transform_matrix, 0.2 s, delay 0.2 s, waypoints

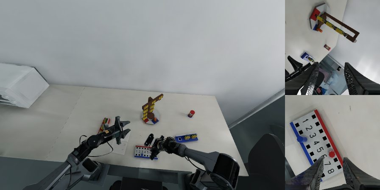R 165 -53 74, 15 30 -94, 89 -45 0, 36. L 222 121 259, 64 -61 -46, 63 8 77, 49. Camera -56 18 917, 63 4 -78, 10 -100 2
right matrix: 0.421 0.895 0.149 0.165 0.844 -0.447 0.298 -0.053 0.333 0.000 -0.943 0.074; gripper: 0.036
left matrix: 0.439 0.631 0.640 0.222 0.785 0.077 -0.614 0.121 -0.437 0.772 -0.462 0.259; gripper: 0.049

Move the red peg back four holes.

right matrix: 0.423 0.895 0.139 0.163 0.849 -0.445 0.284 -0.056 0.316 -0.002 -0.949 0.070
left matrix: 0.437 0.629 0.643 0.222 0.788 0.077 -0.610 0.121 -0.433 0.774 -0.462 0.259; gripper: 0.050
